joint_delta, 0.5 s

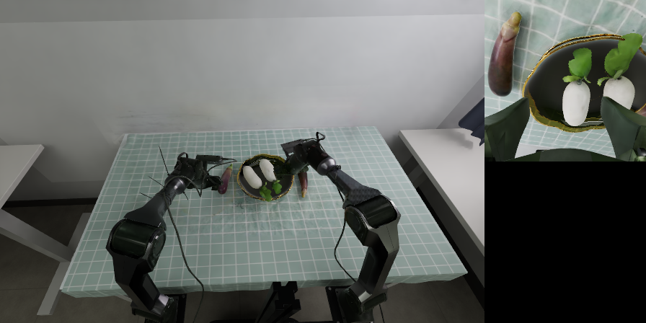R joints 20 110 -91 1 57 1, 429 -143 137, 31 11 -95, -32 95 0, 78. L joints -18 100 -76 -2 50 -8, 391 173 124, 32 -10 -94, 15 99 -5, 69. Camera -99 53 855, 64 -2 -77, -4 -100 0

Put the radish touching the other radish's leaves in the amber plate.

R480472526511493487501 L500500500500500500501
